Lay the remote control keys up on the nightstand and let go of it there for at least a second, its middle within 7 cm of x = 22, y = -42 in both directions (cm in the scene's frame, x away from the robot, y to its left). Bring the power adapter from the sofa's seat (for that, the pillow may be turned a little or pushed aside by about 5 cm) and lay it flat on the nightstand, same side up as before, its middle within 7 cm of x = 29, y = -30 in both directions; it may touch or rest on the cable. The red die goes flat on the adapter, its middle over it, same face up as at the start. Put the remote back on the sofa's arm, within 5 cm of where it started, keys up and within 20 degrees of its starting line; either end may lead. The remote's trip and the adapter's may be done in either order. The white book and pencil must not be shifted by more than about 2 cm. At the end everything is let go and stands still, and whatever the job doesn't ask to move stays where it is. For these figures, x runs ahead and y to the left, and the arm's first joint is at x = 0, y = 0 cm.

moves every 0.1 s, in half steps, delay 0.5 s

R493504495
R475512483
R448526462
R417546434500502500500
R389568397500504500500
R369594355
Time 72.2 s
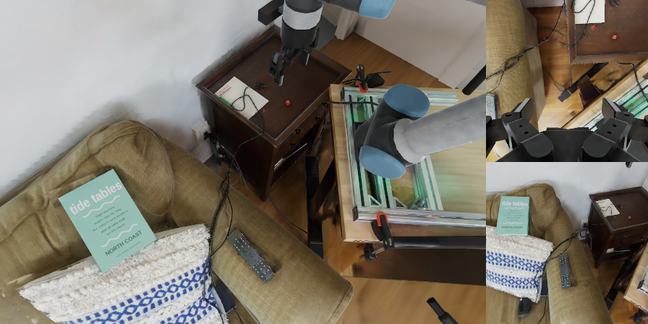C562 R529643387501600500571499570085

R362618309499506502500
R395598338
R404616304499506502500
R421634272
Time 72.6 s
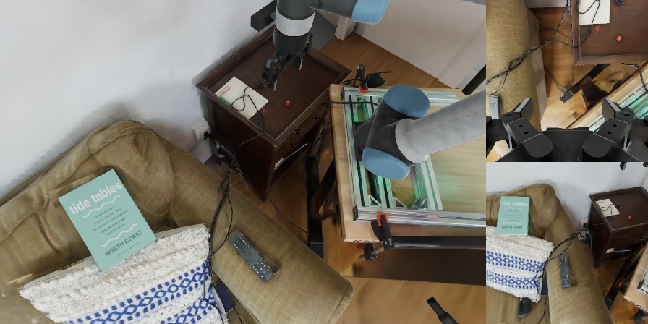C562 R522647382501600500571499570085

R445612312
R461632277500504500500
R484646254
R496620301
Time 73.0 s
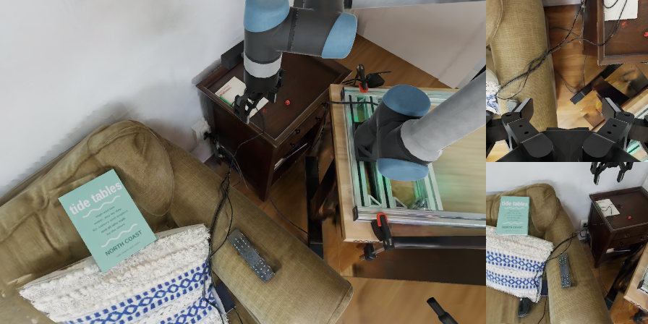C562 R506659362501600500573500569085

R517632284500504500500
R537636283
R536608331
R548610334500504500500
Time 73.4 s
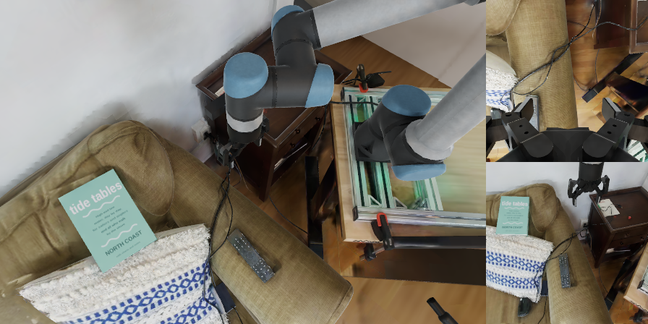C562 R499674337500600500574500567085

R552598356
R546580384
R537558418
R524536451
